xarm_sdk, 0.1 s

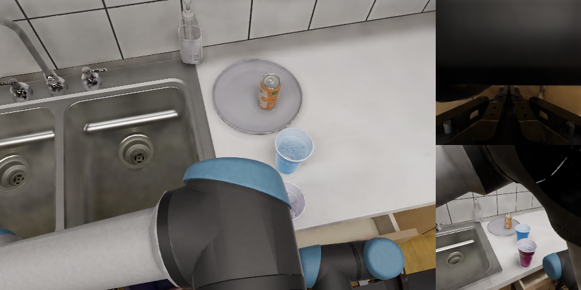R 690 106 -104, -1 15 -99, -100 0 1, 1. Camera 357 -4 890, 9 46 -88, 98 -20 0
arm.set_servo_cartesian([689.8, 105.8, -104.4, 179.6, 8.4, -89.8])
arm.set_gripper_position(13)

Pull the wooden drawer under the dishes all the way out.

arm.set_servo_cartesian([692.5, 93.6, -100.5, 180.0, 7.7, -90.2])
arm.set_gripper_position(4)
